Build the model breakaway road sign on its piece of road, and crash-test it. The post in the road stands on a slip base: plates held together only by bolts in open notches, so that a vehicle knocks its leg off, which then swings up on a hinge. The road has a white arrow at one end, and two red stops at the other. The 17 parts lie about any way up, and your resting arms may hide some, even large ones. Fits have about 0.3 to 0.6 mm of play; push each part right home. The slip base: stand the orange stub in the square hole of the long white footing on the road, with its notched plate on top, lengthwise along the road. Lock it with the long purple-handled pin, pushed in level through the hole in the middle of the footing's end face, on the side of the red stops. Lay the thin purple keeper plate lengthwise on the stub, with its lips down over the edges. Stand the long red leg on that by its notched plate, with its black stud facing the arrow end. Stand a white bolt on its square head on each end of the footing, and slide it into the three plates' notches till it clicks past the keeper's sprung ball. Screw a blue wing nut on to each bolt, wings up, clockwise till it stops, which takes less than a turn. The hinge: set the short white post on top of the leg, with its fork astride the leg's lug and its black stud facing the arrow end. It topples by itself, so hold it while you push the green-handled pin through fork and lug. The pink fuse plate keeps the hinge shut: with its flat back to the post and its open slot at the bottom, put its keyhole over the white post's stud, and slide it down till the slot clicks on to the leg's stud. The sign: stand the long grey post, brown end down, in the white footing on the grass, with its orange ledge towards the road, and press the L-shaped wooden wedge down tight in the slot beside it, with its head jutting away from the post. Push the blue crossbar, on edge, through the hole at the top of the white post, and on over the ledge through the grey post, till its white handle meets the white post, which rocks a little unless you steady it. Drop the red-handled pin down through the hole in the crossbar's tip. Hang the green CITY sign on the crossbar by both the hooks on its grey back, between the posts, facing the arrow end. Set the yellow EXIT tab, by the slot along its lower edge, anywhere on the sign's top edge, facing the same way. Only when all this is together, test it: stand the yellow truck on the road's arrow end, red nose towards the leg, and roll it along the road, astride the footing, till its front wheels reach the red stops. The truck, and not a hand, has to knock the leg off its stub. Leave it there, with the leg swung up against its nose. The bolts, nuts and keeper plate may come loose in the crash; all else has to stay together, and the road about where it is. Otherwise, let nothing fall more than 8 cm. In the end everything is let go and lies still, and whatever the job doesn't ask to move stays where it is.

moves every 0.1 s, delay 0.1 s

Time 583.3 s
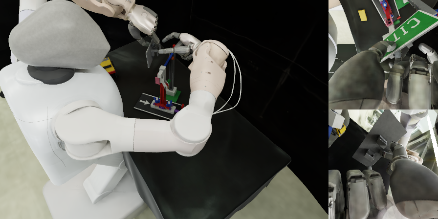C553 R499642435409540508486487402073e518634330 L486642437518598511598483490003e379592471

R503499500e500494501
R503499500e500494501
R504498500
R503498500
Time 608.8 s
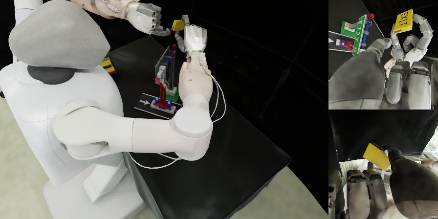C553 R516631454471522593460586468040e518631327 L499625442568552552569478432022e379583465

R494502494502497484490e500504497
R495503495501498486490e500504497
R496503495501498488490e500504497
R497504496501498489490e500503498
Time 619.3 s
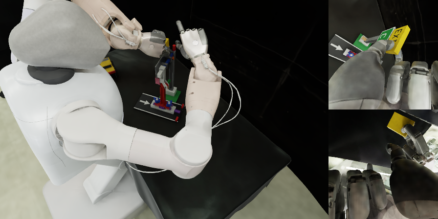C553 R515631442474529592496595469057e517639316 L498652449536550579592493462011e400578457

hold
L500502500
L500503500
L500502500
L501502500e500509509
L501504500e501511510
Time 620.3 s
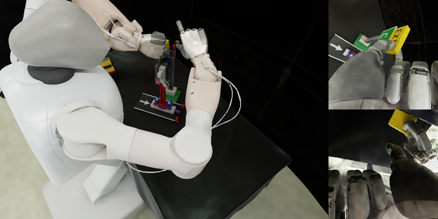C553 R515631442474529592496595469057e517639316 L498654449536550579592494462011e401581460

Le500505505
Le499506505
L500502500
L500503500
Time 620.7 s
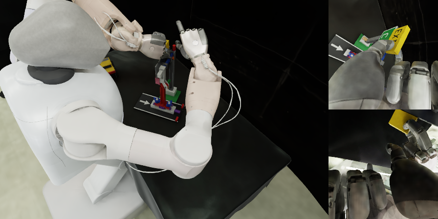C553 R515631442474529592496595469057e517639316 L498654449536550579592494462011e401582461

L500504500
L500504500
L500503499
L500503499
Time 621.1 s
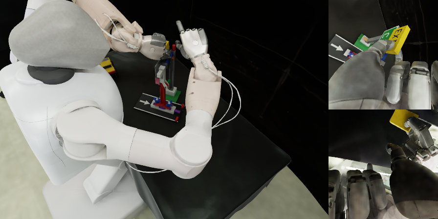C553 R515631442474529592496595469057e517639316 L498656449535550579592494462011e402582461

L500502500
hold
hold
hold
L500501499
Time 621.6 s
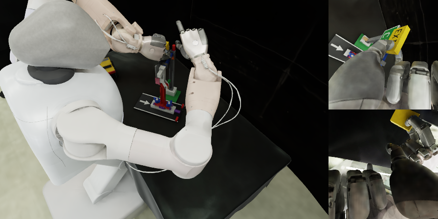C553 R515631442474529592496595469057e517639316 L498656449536550579592494462011e402583461

L500501500500500499492
L500502500
L500502500500500498492
L500503500
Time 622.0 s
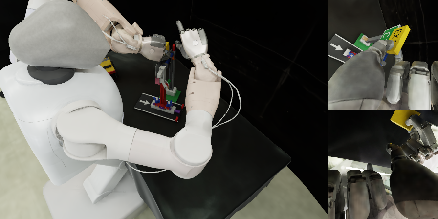C553 R515631442474529592496595469057e517639316 L498657449536550579592493462011e402583462

L500504500
L500503500e500508506
L500503500e499509507
L500504500
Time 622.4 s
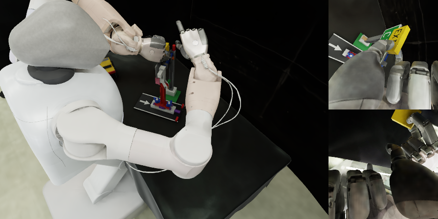C553 R515631442474529592496595469057e517639316 L498658449537549579592492462011e403585463

L500503500
L500502500
L500503500
hold
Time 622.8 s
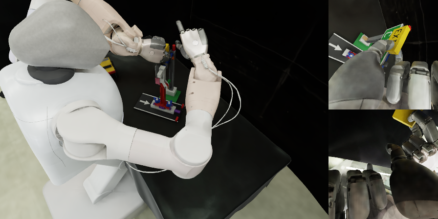C553 R515631442474529592496595469057e517639316 L498659449537550579592492462011e403587464

Le499505504
Le499505504
hold
hold
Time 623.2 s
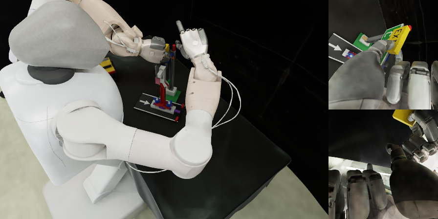C553 R515631442474529592496595469057e517639316 L498659449537549579592492462011e403588465

hold
L500500500500500500532
L500500500500500500532
L500500500500500500523
hold
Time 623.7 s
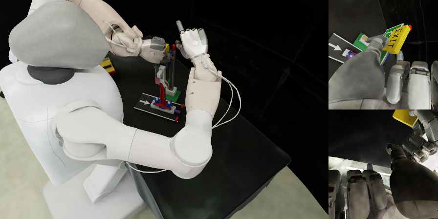C553 R515631442474529592496595469057e517639316 L498660449537549579592492462036e403588465

hold
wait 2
L500498500
L499496499
L499492499
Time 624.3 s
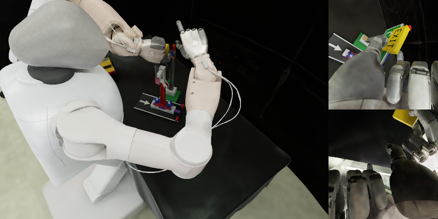C553 R515631442474529592496595469057e517639316 L498659449537549579592492462037e403587465

L499489500
L499487500
L499487499
L499491500
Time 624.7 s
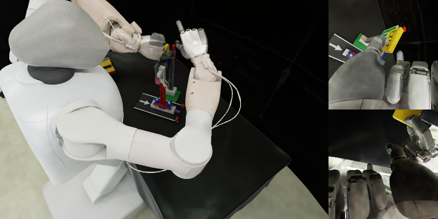C553 R515631442474529592496595469057e517639316 L498654449537549579592492462037e400586464

L499496500
hold
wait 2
R501502501e500500500
R503508504496501501500e501499503
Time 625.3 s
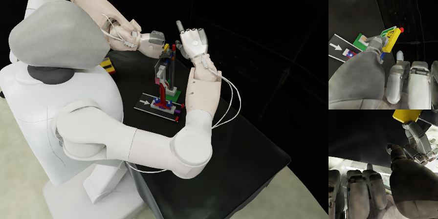C553 R515631442474529592496595469057e517639316 L498653448537549579592492462038e399585464

R506516508491501503500e501497505
R510524512487502506500e502496509
R512531513483502507500e502495512
R514537513480503507500e502493514
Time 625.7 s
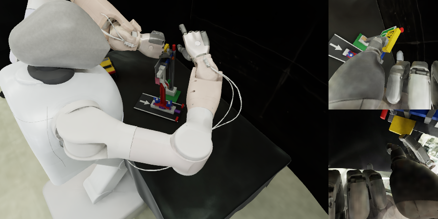C553 R518640446474542587490588454057e518638319 L497653448537549579592492462038e399585464

R514542512478503508500e502492516
R516546510475504509500e501491518
R517547505473504509500e501489519
R518546500472505508500e500487520
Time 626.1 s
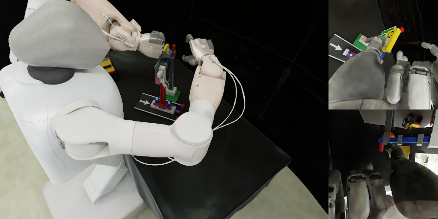C553 R525659450471567568477564427057e518634326 L497653448537549579592492462038e399585464

R518544494471506508500e499486520
R520539489471507508500e498485520
R520532484472507507500e497484520
R521525480472508506500e496483520
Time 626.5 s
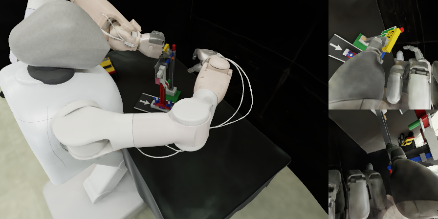C553 R534677446466587536463523410057e518628334 L497653448537549579592492462038e399585464

R521516477473509506500e496483519
R520508476475509505500e495484518
R519500476477509504500e494484517
R517493477480510504500e494484515
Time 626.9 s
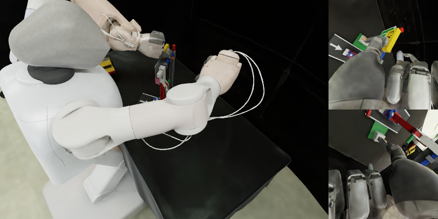C553 R543684436461592505451484414057e516621342 L497653448537549579592492462038e399585464

R516488478482510503500e493484514
R513484480484508503500e493486512
R510482483487508502500e494488511
R507482486489507502500e495488508
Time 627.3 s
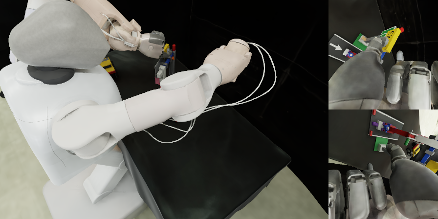C553 R549678426455588487441460430057e513615348 L497653448537549579592492462038e399585464

R505484489492505501500e495492507
R502488493495504501500e497493504
R503492496497503500500e498497503
R501497499e499500502
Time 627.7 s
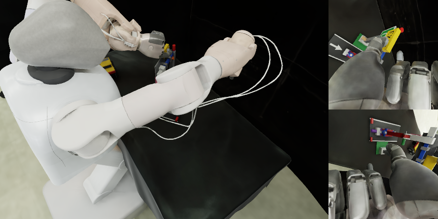C553 R551672422452586481437452439057e511611350 L497653448537549579592492462038e399585464

hold
hold
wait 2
L496497503498499502500
L491494506497497504500
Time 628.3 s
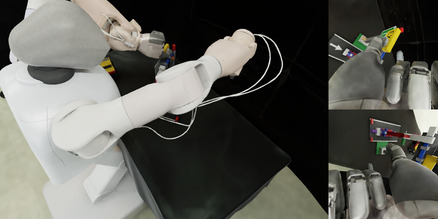C553 R551672422453586481437451439057e511611351 L497653449536550579592493462038e399585464

L491494506497496504500
L491495506497496504500
L490496507496496504500
L489496507496495504500
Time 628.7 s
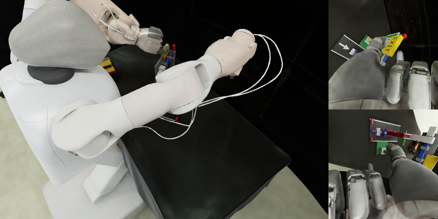C553 R551672422453586481437451439057e511611351 L493650451528556578595497468038e394583464

L489495508496495504500
L491496506497497503500
L491498506496496503500e491507507
L489500507495495504500e491509508
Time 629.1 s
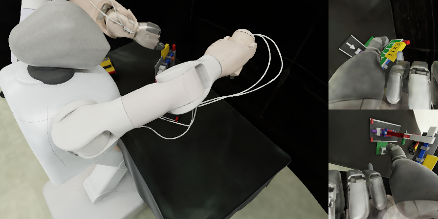C553 R551672422453586481437451439057e511611351 L489649454520562576596501474038e390583465

L488500508495495504500
L489499508496496503500
L490499507496496503500
L490502507495496503500
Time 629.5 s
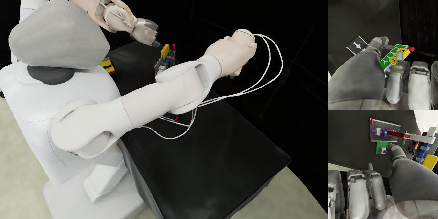C553 R551672422453586481437452439057e511611351 L484649457512568573598504480038e386585467

L489503508495496503500
L489503508496495503500
L489503508496495503500
L489503507495496503500
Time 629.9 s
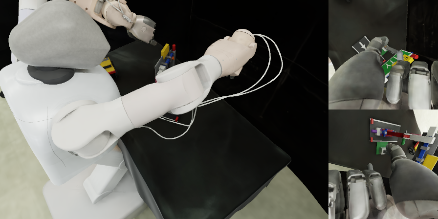C553 R551672422453586481437452439057e511611351 L479650460504573568599508486038e383587468

L493502504497498502500e494507505
L493503505497497501500e494507505
L490504507495496502500
L489504507495496502500
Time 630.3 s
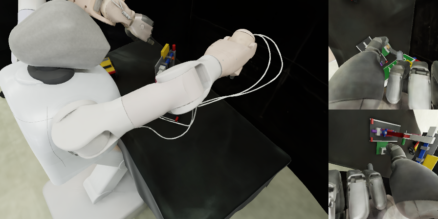C553 R551672422453586481437452439057e511611351 L475651463498577564599510490038e380589469

L489504507495496502500
L489505507495496502500
L493503506497497501500
L492504506497497501505
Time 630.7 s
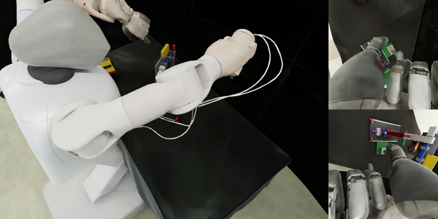C553 R551672422453586481437452439057e511611351 L471653465493581558599513495038e376591470

L490505506495496502505
L489505507495496502500
L489505507495496501500
L489505507495496501500
